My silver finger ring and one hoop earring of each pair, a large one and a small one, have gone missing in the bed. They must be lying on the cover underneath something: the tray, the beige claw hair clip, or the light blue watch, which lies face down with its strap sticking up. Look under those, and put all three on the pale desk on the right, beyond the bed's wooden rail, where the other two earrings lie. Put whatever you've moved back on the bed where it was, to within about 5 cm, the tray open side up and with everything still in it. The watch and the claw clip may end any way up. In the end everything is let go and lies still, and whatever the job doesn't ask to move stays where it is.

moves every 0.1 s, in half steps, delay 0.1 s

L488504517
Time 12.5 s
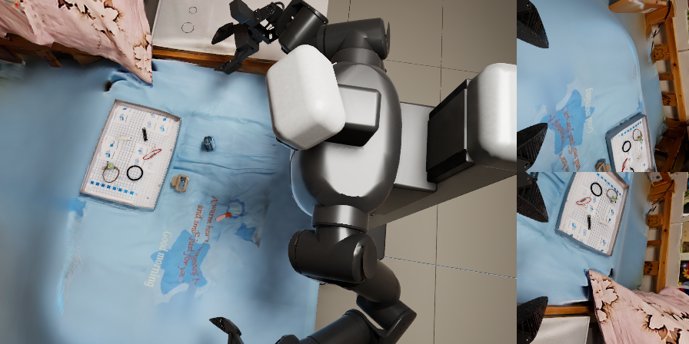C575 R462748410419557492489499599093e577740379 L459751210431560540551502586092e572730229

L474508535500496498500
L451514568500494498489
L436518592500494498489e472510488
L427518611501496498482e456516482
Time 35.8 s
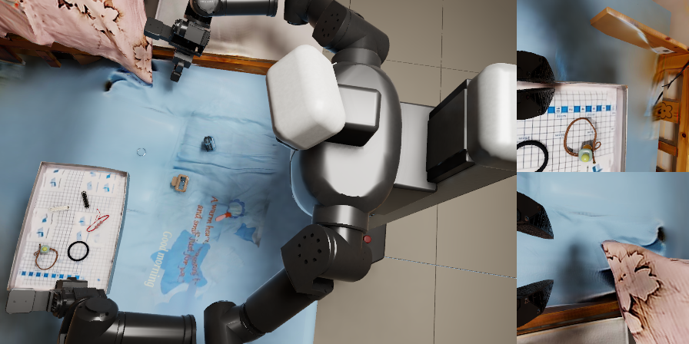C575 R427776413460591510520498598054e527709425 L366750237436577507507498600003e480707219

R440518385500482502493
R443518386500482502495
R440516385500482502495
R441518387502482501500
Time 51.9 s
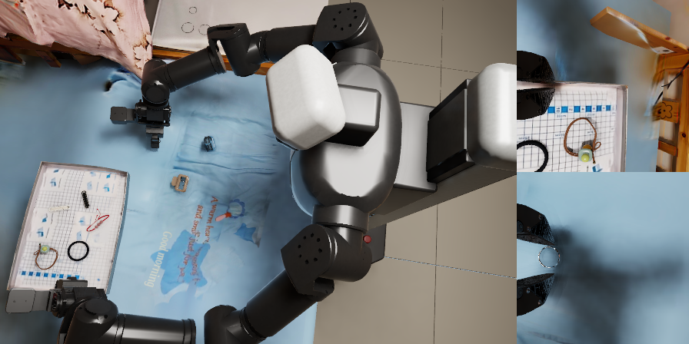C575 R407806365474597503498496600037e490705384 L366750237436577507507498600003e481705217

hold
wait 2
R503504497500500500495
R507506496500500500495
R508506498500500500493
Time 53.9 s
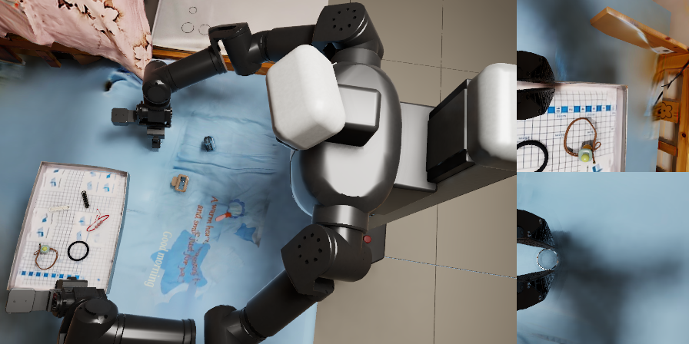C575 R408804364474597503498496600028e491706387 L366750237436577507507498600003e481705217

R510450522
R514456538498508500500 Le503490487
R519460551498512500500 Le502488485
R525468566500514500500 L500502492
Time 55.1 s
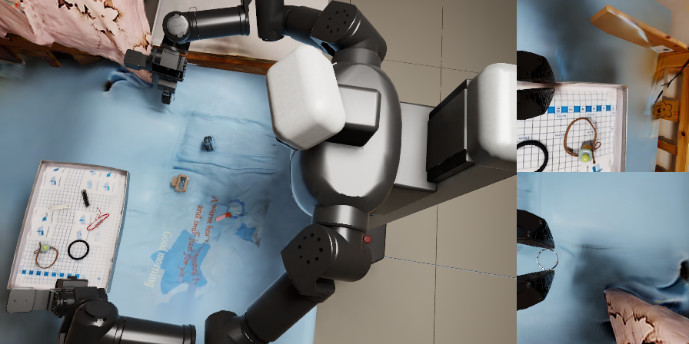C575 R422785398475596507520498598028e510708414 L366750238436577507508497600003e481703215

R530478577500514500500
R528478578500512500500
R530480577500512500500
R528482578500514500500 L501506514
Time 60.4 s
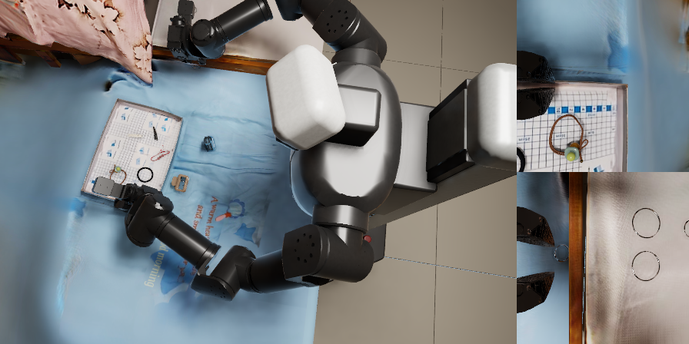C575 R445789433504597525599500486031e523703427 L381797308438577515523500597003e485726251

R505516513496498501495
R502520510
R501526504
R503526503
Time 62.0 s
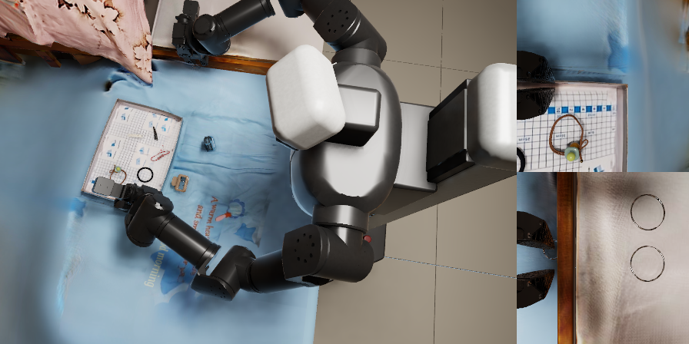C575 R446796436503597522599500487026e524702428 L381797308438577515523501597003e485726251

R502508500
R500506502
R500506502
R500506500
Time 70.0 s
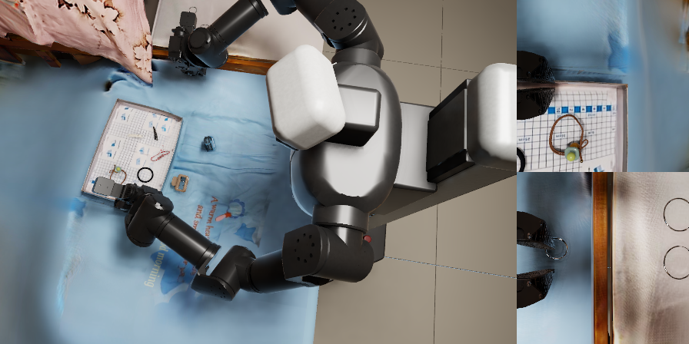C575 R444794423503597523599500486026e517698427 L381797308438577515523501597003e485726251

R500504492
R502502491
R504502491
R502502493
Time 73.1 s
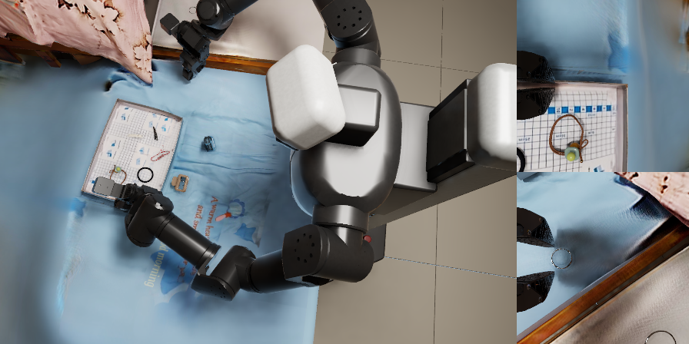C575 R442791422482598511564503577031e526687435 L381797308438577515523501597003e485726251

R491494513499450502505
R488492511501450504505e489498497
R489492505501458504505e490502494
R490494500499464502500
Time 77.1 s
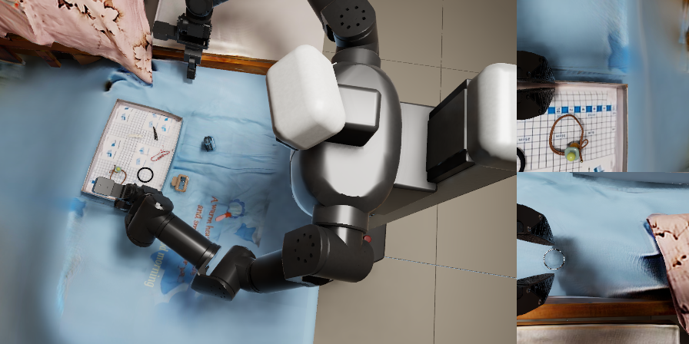C575 R440792424479598499513504599037e520685433 L381797308438577514523501597003e485726251

R493506498501500498500
R494504501
R496504499
R496502501
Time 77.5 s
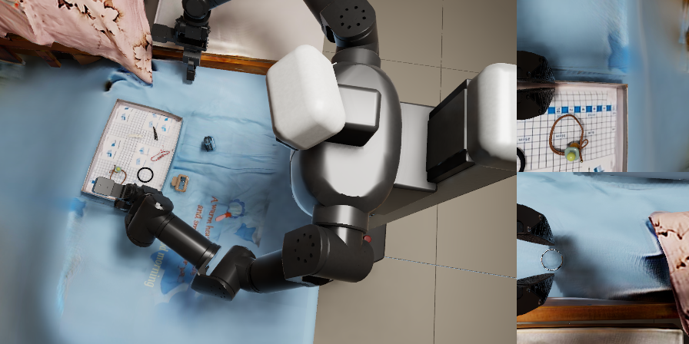C575 R440794424481598500513502599037e518686432 L381797308438577514523501597003e485726251

R496502501
R498504500
R498504500
R500500500
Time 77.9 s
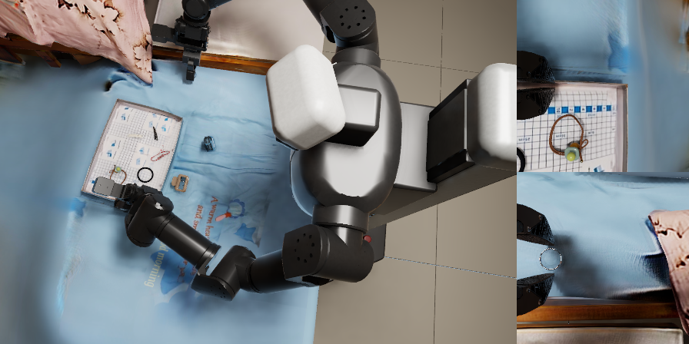C575 R440794424481598500513502599037e518686432 L381797308438577514523501597003e485726251

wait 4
R500502502500500500495
R502502500500500500495
R502502501500500500493
R502502501500500500493
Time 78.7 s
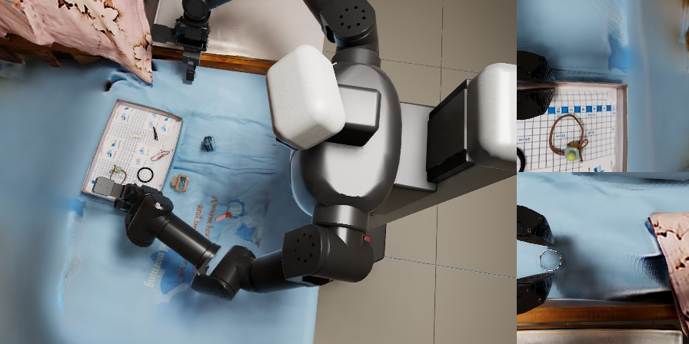C575 R440794423480598500513503599033e518686432 L381797308438577514523501597003e485726251

R501502504500500498493
R501502506501502498493
R501502504502500500493
R503504503502500500495
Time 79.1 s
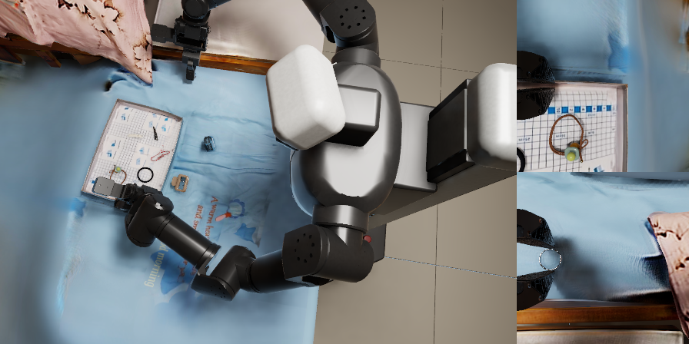C575 R439794423481598499513503599029e517686431 L381797308438577514523501597003e485726251

R503504503500500500495
R503504503500500500507
R503504503
R503504503
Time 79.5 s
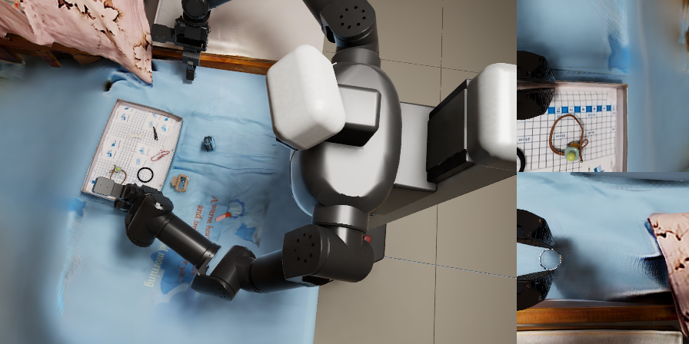C575 R439794423481598499513503599029e518686432 L381797308438577514523501597003e485726251

R503504503
R503502503
R503486505
R506468507
R503448514502502501500
R502436516
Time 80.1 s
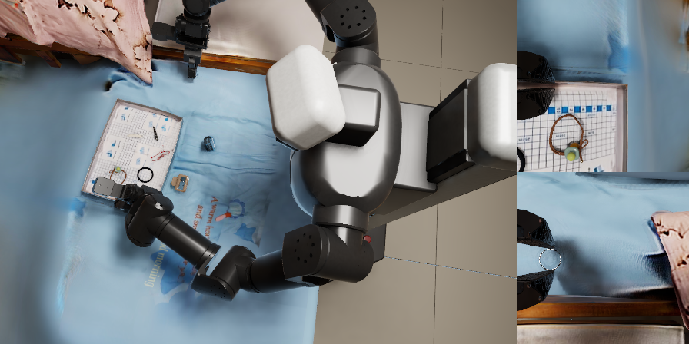C575 R442790425482598501513502599029e520684434 L381797308438577514523501597003e485726251

R516442533500504502500
R527452549500506502500
R539472566502506501500
R544486569500506502500
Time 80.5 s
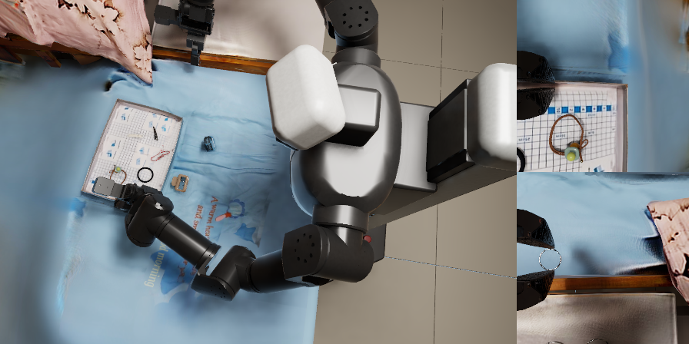C575 R448781434481598502516501599029e527680438 L381797308438577514523501597003e485726251

R549494572500506502500
R549496574502504501500
R547498567502504500500
R544500561502506500500
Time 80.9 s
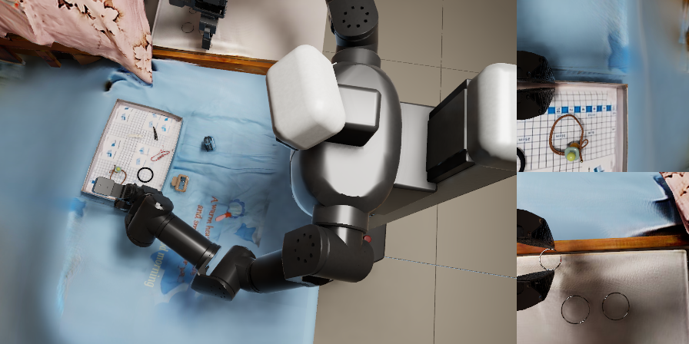C575 R456780447481598504519500598029e536677441 L381797308438577514523501597003e485726251

R535508549e530504505
R529516540
R516518523
R508518517
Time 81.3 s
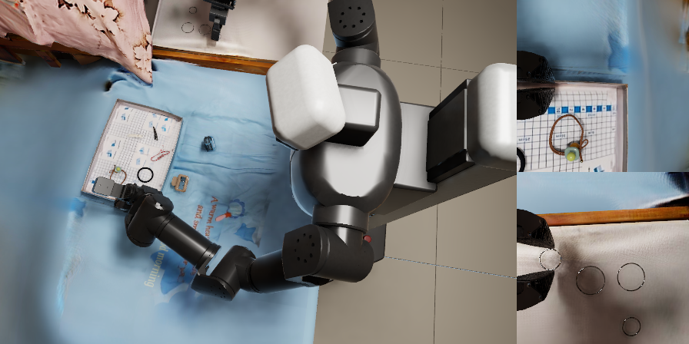C575 R463783456481598505521499598029e540678442 L381797308438577514523501597003e485726251

R501518506
R500518502
R499510496
hold
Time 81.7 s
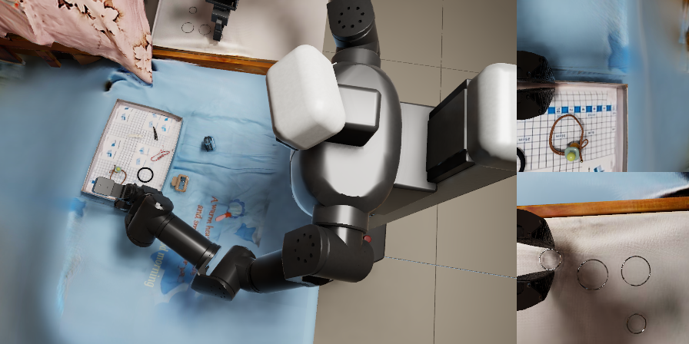C575 R464786458481598505522499598029e541678442 L381797308438577514523501597003e485726251

hold
hold
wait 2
R498498500500500500514 L500498500500500500522
R498498500500500500511 L500498500500500500522
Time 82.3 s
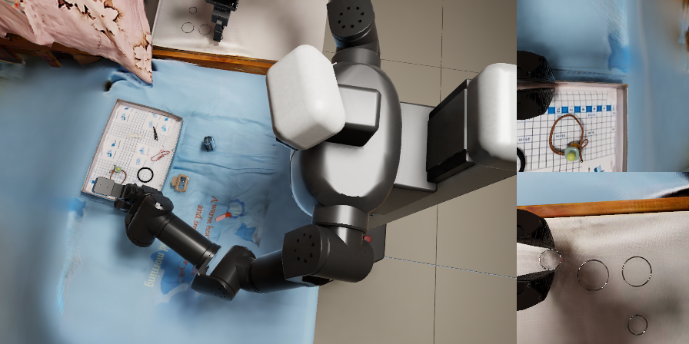C575 R464786458481598505522500598030e540679442 L382797308438577514523501597004e486726251

R498498500500500500508 L500498502502500501517
R498496500 L499496504502500501507
R498478500501500504500 L504476501
R496458501501500506500 L510454500
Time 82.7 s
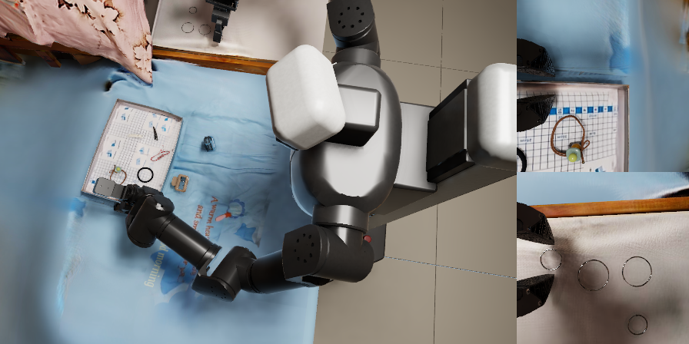C575 R464785457481598505521500598039e541678442 L382796307438577514523501597023e486726249

R488438478501494514500 L525424500e506502468
R480428451501490520500 L539404499e512504466
R472452414499482519500 L571426511500500498500
R465480391499476519500 L601456526500500492500
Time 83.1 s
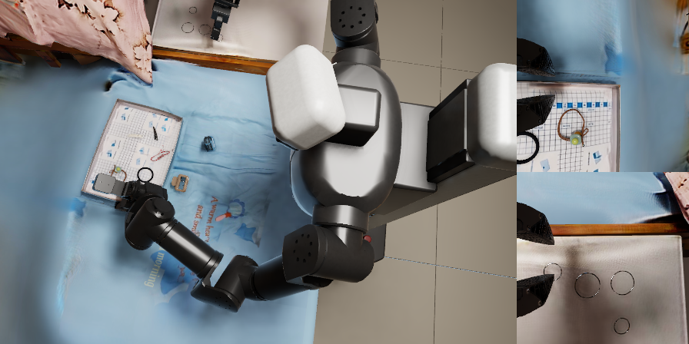C575 R461774451471596504516501599039e549674443 L389782306438577513522501597023e489728245

R466496379498474517500 L623482539501502489500
R475502383499476515500 L621486538502500491500
R473504383499476513500 L625492539501500489500
R472506379499474511500 L625492539501500489500
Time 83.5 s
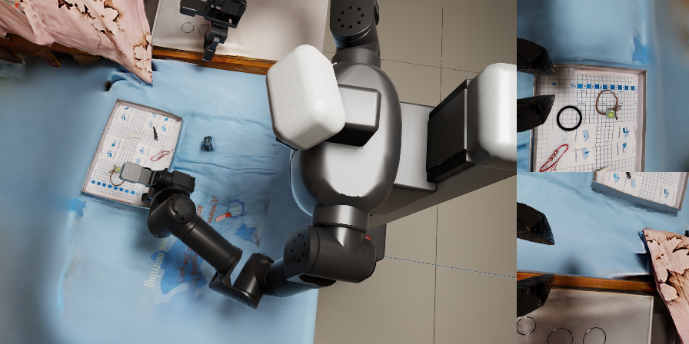C575 R453772427458591497499503600039e550674443 L414779312444582511522501598023e500735247

R470504378500472508500 L621504538501500487506
R470504380500474506500 L617520539501500487506e552520503
R468504380500474508500e456542488 L580548534500500490540e533510490
R468506380500476508500e453548485 L546572526499502494540
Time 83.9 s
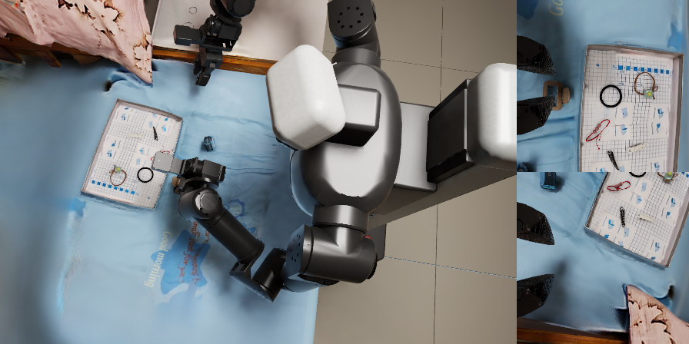C575 R446773403454588489480502598039e543678442 L436781318451586511521500598032e511741250

R468506378498476507496 L519564512499500496540
R469504382498476509500 L512548507499500496531
R471502400498480509500 L503522503500500498519
R478504413499482504500 L503506503500500498510e484494485
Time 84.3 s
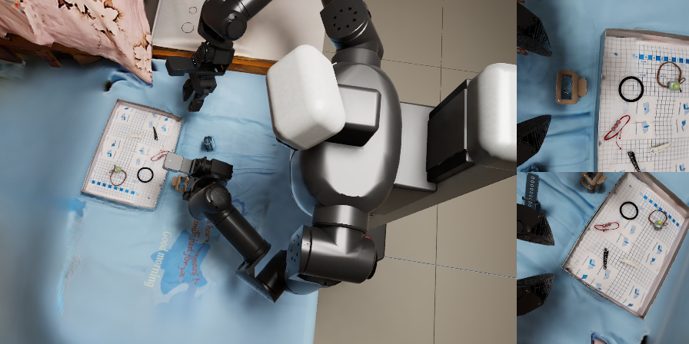C575 R440773379451585481464501593037e532687438 L440792321453588510521500598079e514741248

R485504440501488504500 Le481492482
R486500460501492504500e480522484 L496498499
R494500483
R496500493 L499498502
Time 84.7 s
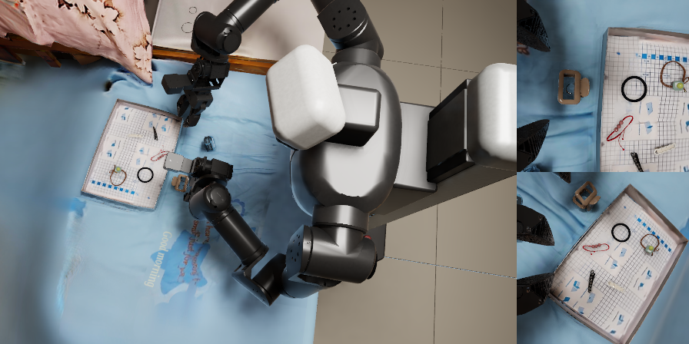C575 R437774368451584477456499590036e526691434 L441793321454588510521501598085e512741246

L499498504
L497498503
L499498502
L499496502
L499496502
L499498502
L499498502
L499496502
L499496502
L499498502
L499498502
L499496502
L499496502
L499498502
L499498502
L499496502
L499496502
L499498502
L499498502
L499496502
L499496502
L499498502
L499498502
L486512503
L474528504502502501500
L467540502500502502494
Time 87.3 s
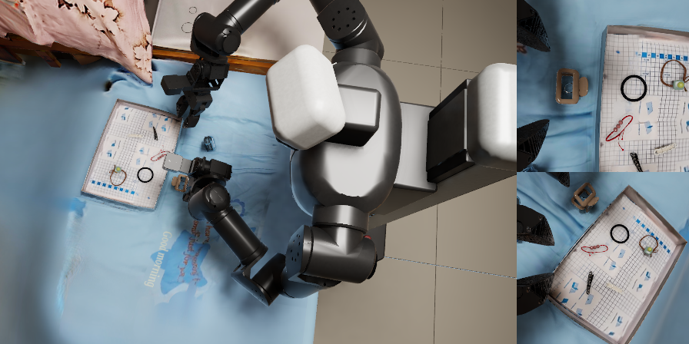C575 R436774367451584477456499590036e526692434 L439795321453588511522500598085e511740247

L467548502500500500494
L474542504500500500491
L481532505500500500494
L491514504500500500460e483494498
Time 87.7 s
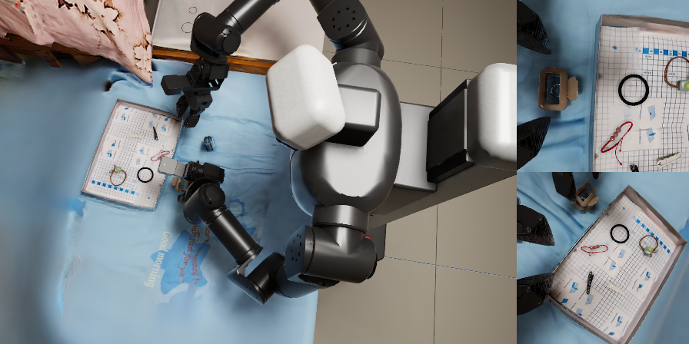C575 R436774367451584477456499590036e526692434 L433805322453588511522499597077e508739247

L496502501500500500460e488494495
L496498501500500500460
L498500500500500500460
L498500500500500500460
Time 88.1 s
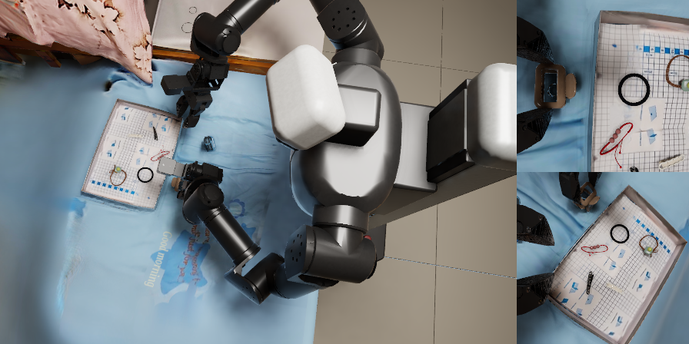C575 R436774367451584477456499590036e526692434 L433805322453588511522499598055e506739247

L498500500500500500460
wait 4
L500480500
L500460500
L496430501
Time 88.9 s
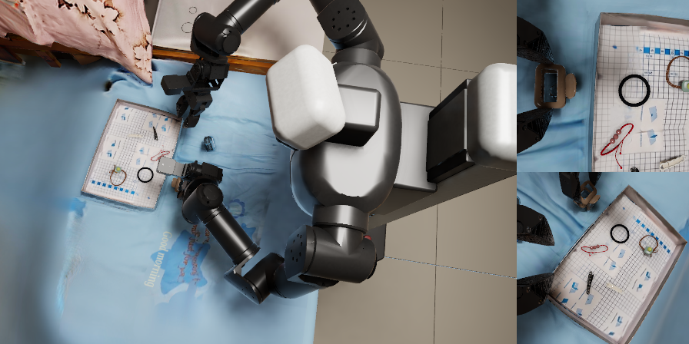C575 R436774367451584477456499590036e526692434 L433803322454588510522500597055e506738247

L494414500
L492408492
L492410485
L492426451
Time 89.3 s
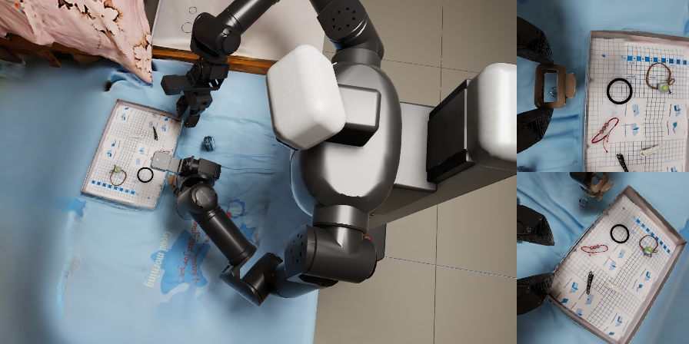C575 R436774367451584477456499590036e526692434 L434788320454588510522500597055e504737245

L490440420e493480423
L493460388e501474397
L494470378
L495476373
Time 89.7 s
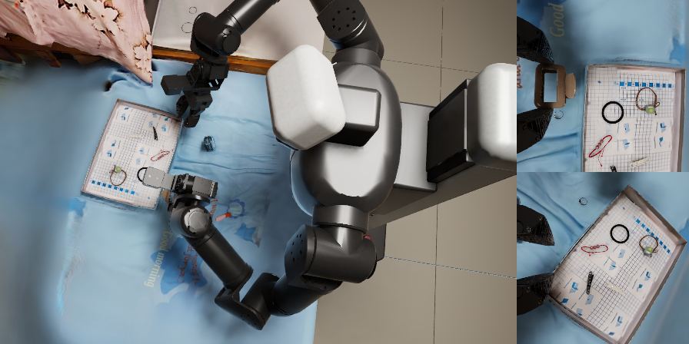C575 R436774367451584477456499590036e526692434 L433777304454588512523499597055e504733232

L496476375
L498478391e520444398
L497482406e519442409
L500488432
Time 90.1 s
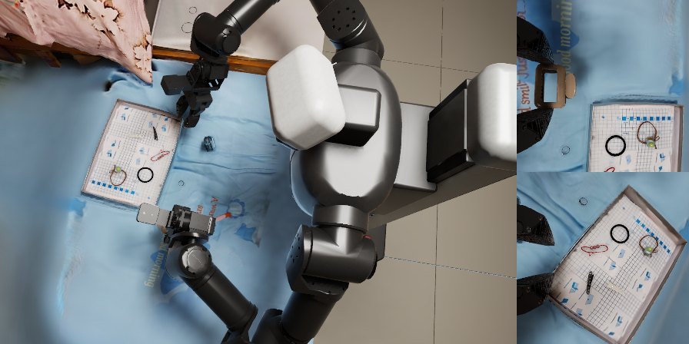C575 R436774367451584477456499590036e526692434 L432773281454588512522499597055e508725213

L501490452
L503494481
L500496494
Le500492492
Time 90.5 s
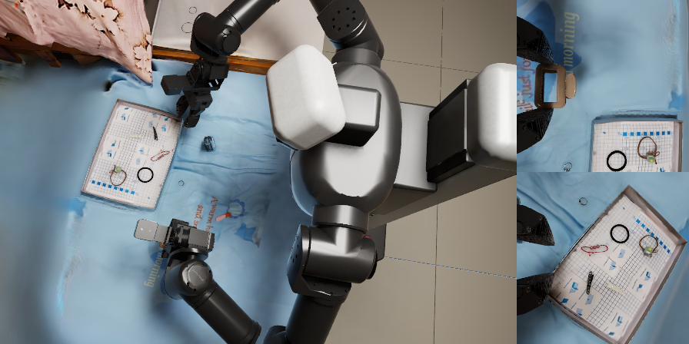C575 R436774367451584477456499590036e526692434 L432772273453588511522500598055e510720205

Le500492492
hold
L501498504
L500496502
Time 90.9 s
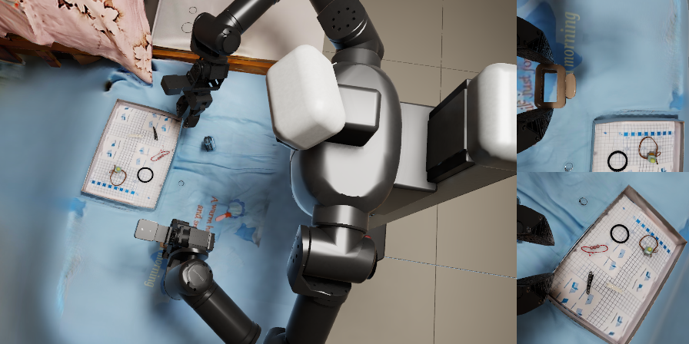C575 R436774367451584477456499590036e526692434 L432772273454588511522500598055e510719204

hold
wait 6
R498508482501502496500
R495516462504504491500
R490528426507504486500
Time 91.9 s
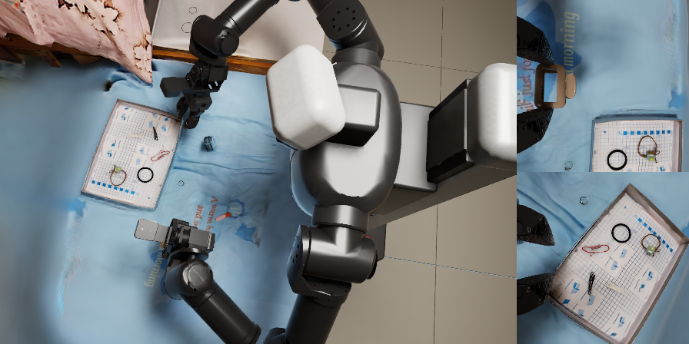C575 R436776364453586479458499591036e520694430 L432771273453588511522500597055e510719204

R487540408508506482500
R489548389509508477500
R485552388511510477500
R486556392509508477500e425546372
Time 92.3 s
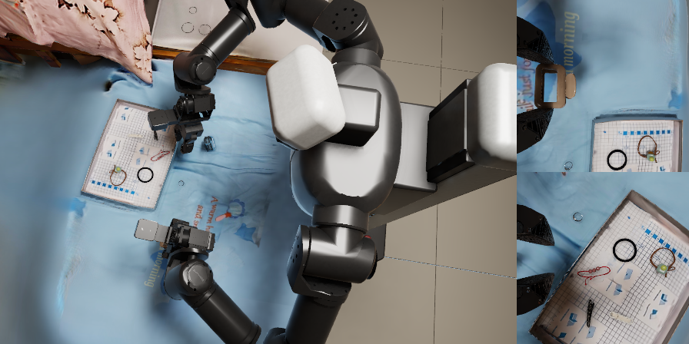C575 R434784347464592487463499593036e506701415 L432771273453588511522500597055e510719204

R489562408509506479500e441538372
R496566427506506484500
R500568442505502488500
R501556465502500493500
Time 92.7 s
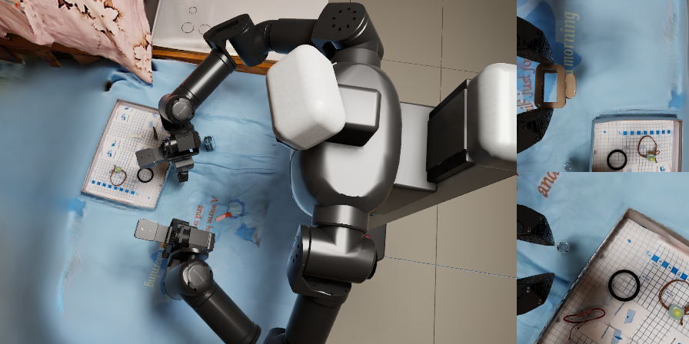C575 R432796329476597493466498594036e494708392 L432771273453588511522500597055e510719204

R501540477501500496500
R500520492
R501508496
hold
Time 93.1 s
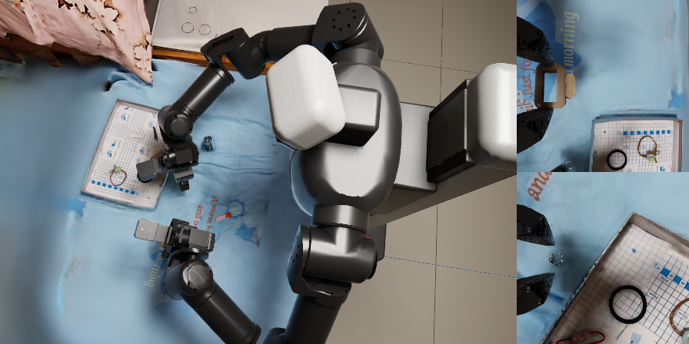C575 R432803325478597495466498594036e492709384 L432771273453588511522500597055e510719204

hold
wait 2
R500504500
R498508499
R498512499
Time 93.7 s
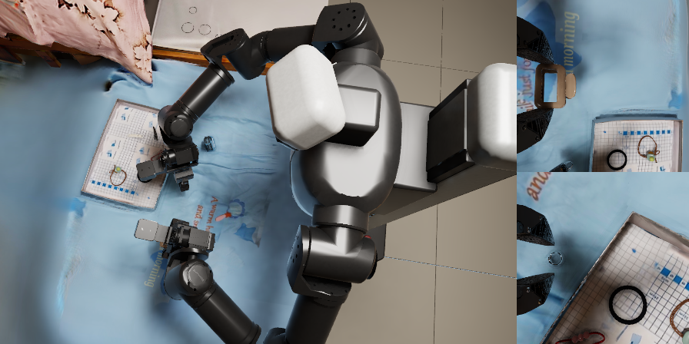C575 R432804324478597494466498594036e492709384 L432771273453588511522500597055e510719204

R500508498
R500508500
R498510499
R498512500
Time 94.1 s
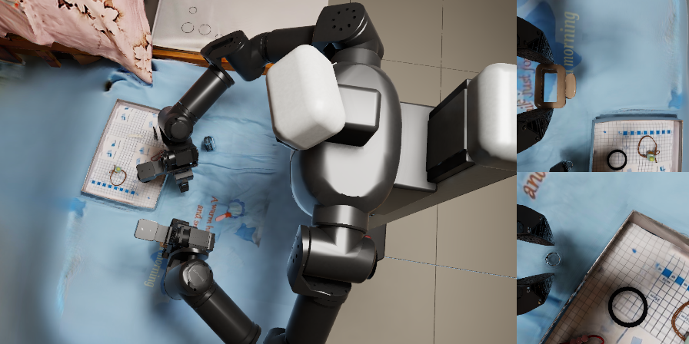C575 R431806324478597494466498594036e492709383 L432771273453588511522500597055e510719204

R500508500
R500506500
R500506498
R500506500
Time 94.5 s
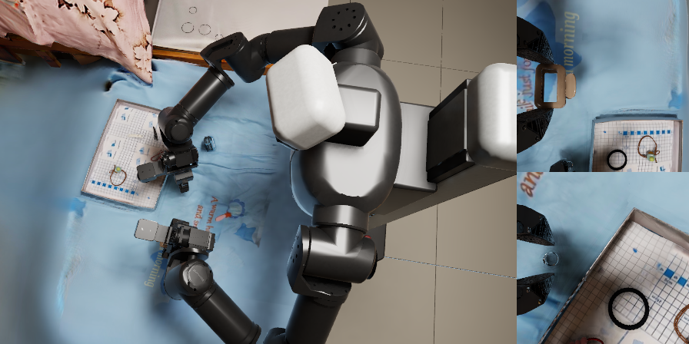C575 R431807324478597494466498594036e492710382 L432771273453588511522500597055e510719204

R500506500
R500506500e495492495
R502506500
R499506504
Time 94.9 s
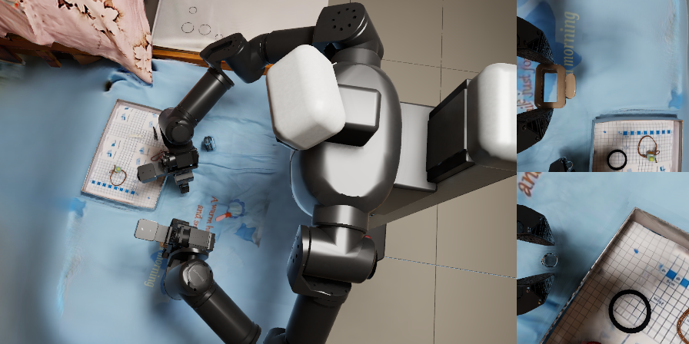C575 R431808324478597494467498594036e492709382 L432771273453588511522500597055e510719204

R501508504
R500500500
R500500500
hold
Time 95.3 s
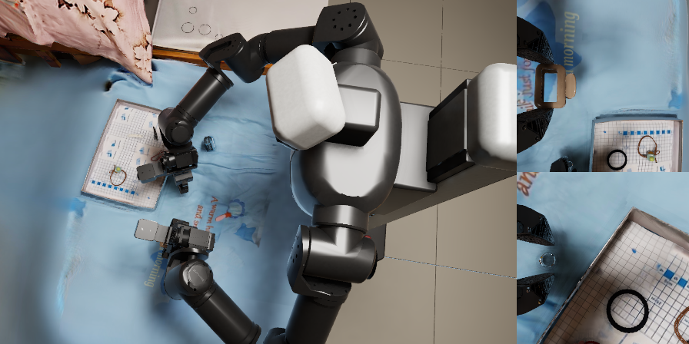C575 R431808324478597494466498594036e492709381 L432771273453588511522500597055e510719204

R500498502
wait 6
R503502503500500500495
R507502504500500500495
R505502503500500500493
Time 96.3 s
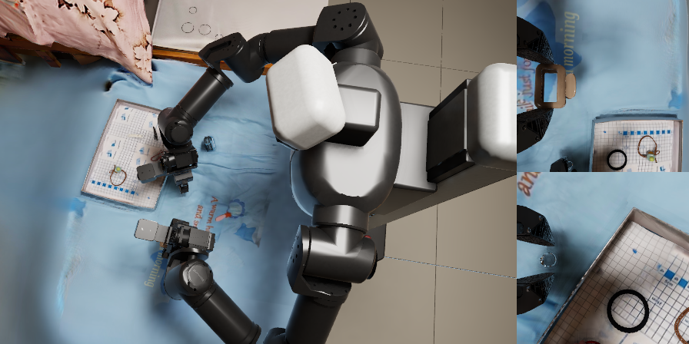C575 R431808324478597494466498594034e491709382 L432771273453588511522500597055e510719204

R504502499500500500493
R501502498500500500493
R501502498500500500493
R501502498498500500493
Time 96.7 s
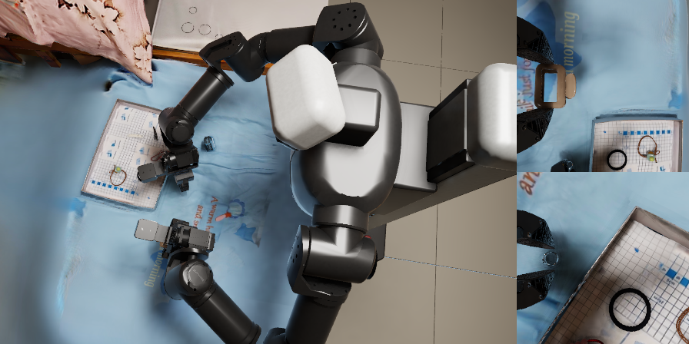C575 R431808324478597495466498594027e492709382 L432771273453588511522500597055e510719204

R501502498498500500493
R502504500500500498493
R504504499500500498493
R503504497500500500493
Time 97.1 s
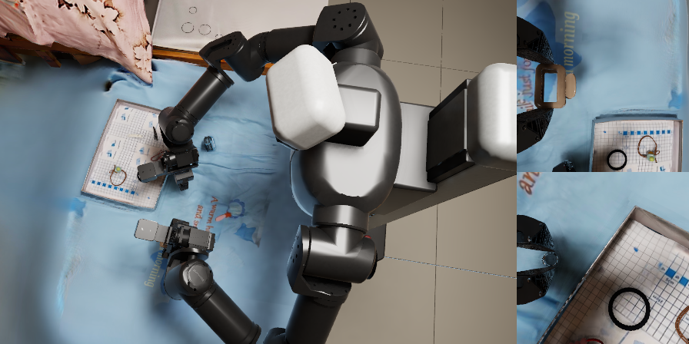C575 R431808324478597494466498594020e492709382 L432771273453588511522500597055e510719204

R503504497500500500493
R504504499500500498495
R504504499500500498495
R504504499500500500507
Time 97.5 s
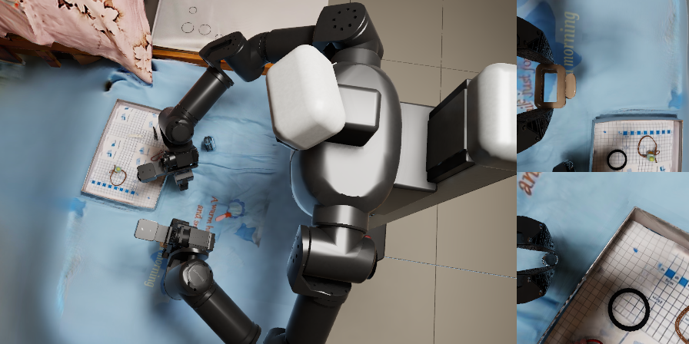C575 R431808324478597494466498594019e492709382 L432771273453588511522500597055e510719204

R504504499
R504504499
R502504500
R502504500
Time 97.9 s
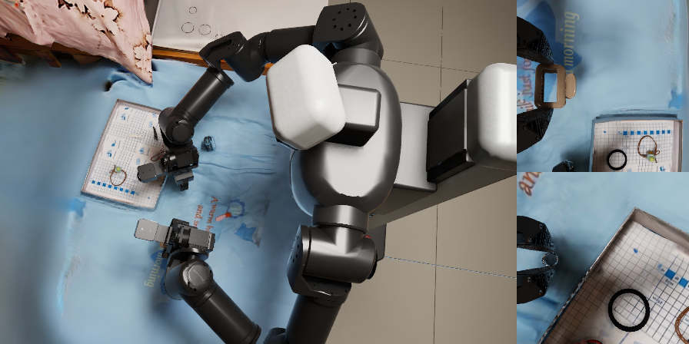C575 R431808324478597494466498594019e492709383 L432771273453588511522500597055e510719204

R504486501
R504468501500502498500
R500440500498504500500
R496422501499506502500
R499414502 Le495486489
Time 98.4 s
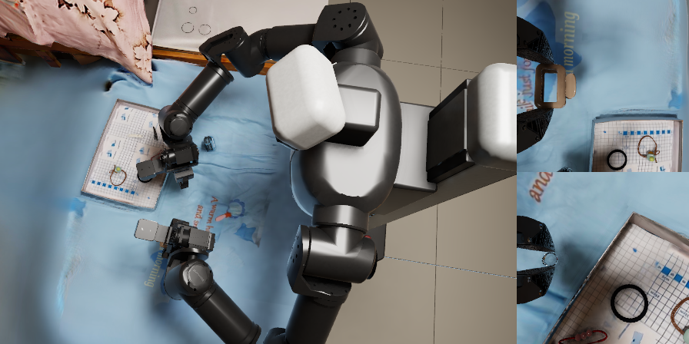C575 R433798325479598495469498595019e492707387 L432771273453588511522500597055e510718204

R499414502498504500500 Le495484487
R500420518499506502500
R504426534499508502500
R513448567499514502500
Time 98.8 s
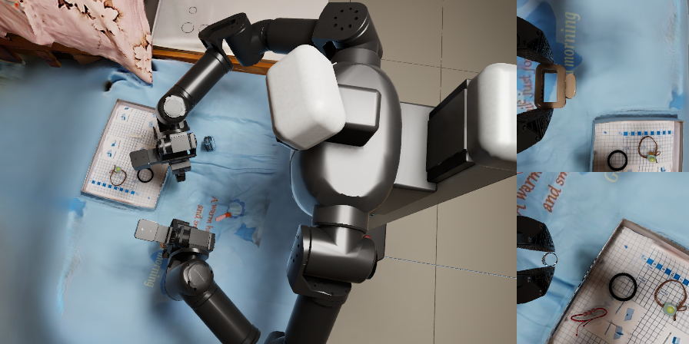C575 R434784328478598496472498596019e493704394 L432772273454588511522500598055e509717203

R516466591499518502500
R525488609500520500500
R526494611500520500500 Le496486491
R526496613500520502500 Le495484489
